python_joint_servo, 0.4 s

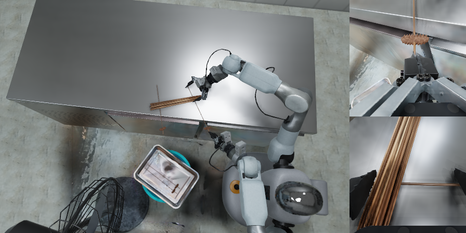R joints -63 -50 7 75 112 -13 -61, 536 -480 805, 66 40 -64, 52 -85 0, 92. L joints 93 85 -108 -103 -146 27 -34, 402 -277 803, 59 -57 -57, -80 -49 -34, 1. Camera 560 -28 2072, 3 -24 -97, -99 -12 0
right.servo_j([-1.100, -0.879, 0.120, 1.317, 1.952, -0.227, -1.056])
right.gripper.move(0.092)
left.servo_j([1.616, 1.486, -1.881, -1.805, -2.547, 0.469, -0.586])
left.gripper.move(0.001)

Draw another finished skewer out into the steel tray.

left.servo_j([1.552, 1.317, -1.914, -2.007, -2.609, 0.481, -0.628])
left.gripper.move(0.000)
